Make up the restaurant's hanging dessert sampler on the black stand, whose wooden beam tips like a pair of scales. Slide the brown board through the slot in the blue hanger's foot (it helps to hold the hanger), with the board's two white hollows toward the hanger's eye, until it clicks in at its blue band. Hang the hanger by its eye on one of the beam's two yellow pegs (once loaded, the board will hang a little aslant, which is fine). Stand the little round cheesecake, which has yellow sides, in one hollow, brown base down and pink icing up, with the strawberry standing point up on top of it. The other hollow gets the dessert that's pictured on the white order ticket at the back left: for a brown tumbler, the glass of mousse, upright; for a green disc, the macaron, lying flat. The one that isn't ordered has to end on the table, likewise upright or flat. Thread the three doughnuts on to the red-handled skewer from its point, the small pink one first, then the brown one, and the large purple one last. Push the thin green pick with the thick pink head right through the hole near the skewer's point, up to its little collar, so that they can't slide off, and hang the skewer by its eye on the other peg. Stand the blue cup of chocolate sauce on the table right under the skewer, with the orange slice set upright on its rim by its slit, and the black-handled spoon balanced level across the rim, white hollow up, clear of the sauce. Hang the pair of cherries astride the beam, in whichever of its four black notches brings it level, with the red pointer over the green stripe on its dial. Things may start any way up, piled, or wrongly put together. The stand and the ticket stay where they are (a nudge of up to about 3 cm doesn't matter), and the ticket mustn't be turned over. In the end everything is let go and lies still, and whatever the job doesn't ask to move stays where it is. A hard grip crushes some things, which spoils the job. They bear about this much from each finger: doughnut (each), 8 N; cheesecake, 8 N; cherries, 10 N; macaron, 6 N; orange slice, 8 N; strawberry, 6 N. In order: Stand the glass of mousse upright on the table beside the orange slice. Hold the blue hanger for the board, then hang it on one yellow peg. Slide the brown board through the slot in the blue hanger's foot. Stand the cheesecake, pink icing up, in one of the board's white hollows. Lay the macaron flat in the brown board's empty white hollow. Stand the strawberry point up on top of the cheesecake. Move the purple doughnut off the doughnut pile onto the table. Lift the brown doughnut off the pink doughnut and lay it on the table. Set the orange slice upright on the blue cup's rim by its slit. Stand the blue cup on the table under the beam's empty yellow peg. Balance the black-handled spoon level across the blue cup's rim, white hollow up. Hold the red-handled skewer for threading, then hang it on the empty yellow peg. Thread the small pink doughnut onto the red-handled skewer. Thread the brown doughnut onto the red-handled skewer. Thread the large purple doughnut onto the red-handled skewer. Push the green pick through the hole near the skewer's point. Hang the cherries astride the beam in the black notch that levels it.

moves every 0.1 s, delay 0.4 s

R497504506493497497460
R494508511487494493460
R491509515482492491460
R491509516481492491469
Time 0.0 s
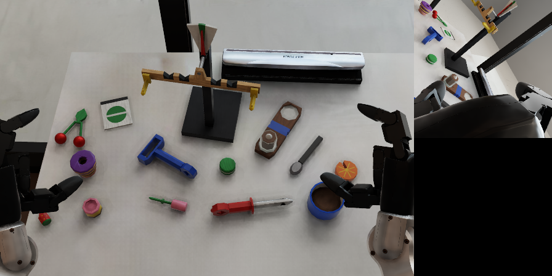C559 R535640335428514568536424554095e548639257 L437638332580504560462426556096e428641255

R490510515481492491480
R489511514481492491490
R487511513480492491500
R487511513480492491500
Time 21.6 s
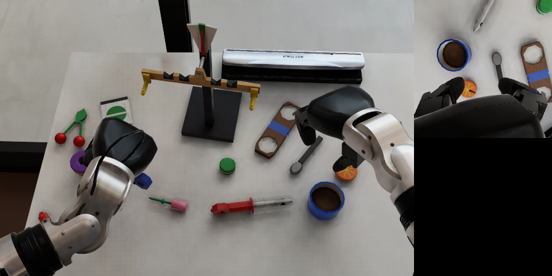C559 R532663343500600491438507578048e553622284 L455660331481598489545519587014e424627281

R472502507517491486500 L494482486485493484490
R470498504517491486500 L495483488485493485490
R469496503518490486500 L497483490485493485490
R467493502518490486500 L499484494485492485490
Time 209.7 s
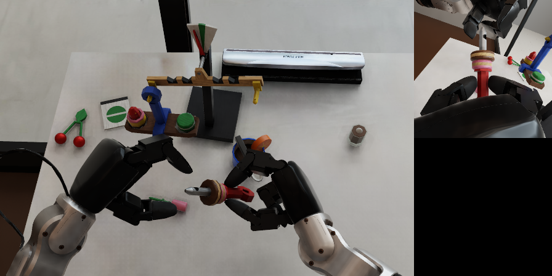C559 R496651321404527507498469595014e555632266 L477636316590541484540439568044e427639260

L463512505497500511500
L462514506496500512500
L467513506497499511500
L467514507497499512500
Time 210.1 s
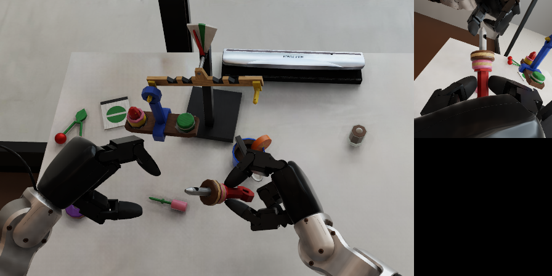C559 R496651321404527507498469595014e555632266 L466640318584551481548447570044e422636260

L465517508496499515500
L472513506497499513500
L475516506495500514500
L475518507495500516500
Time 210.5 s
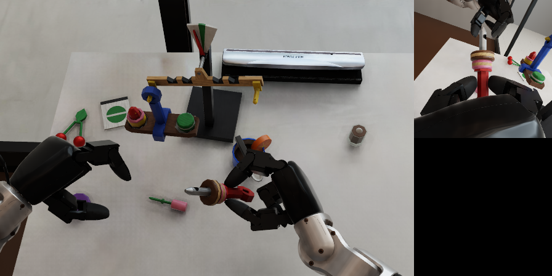C559 R496651321404527507498469595014e555632266 L455645319576561478556457571044e418631262

L479514507496499513500
L481515505496499512500
L483514506496500512500
L482514507496500513500
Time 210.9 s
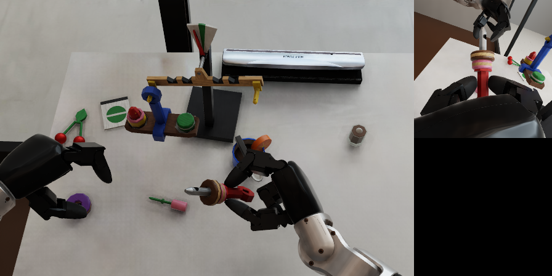C559 R496651321404527507498469595014e555632266 L447651321564572474563470572044e417629266

L486509504497499509500
L488507503497498508500
L488505504498499507500
L488505506498498507500
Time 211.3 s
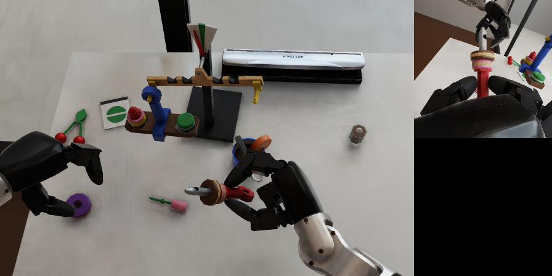C559 R496651321404527507498469595014e555632266 L442656324552580470567483572044e417627270

L488505505499498506500
L490505504499499506500
L490504504499499505500
L491503504499499505500
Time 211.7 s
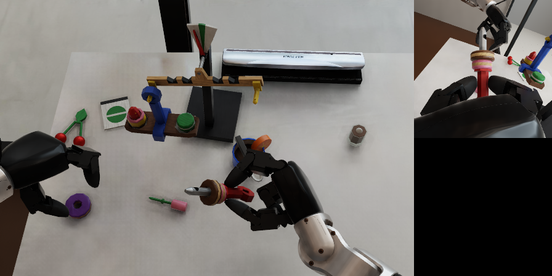C559 R496651321404527507498469595014e555632266 L439659325544583467569492572044e417626272

L493501504500498503500
L495499503
L496498503
L496497503
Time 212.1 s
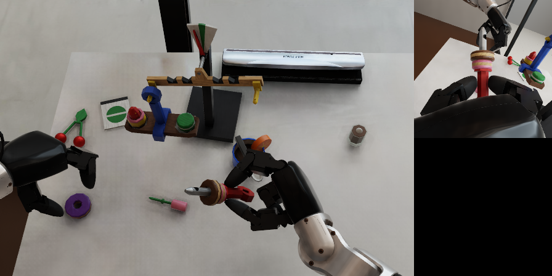C559 R496651321404527507498469595014e555632266 L437662325538585464570499572045e418625274

L496497503
L497497503
L497497503
L498497502
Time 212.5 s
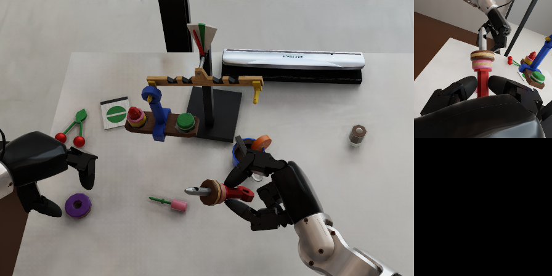C559 R496651321404527507498469595014e555632266 L436663325536586464570501572045e418625275

L499497502
L499498501
hold
hold
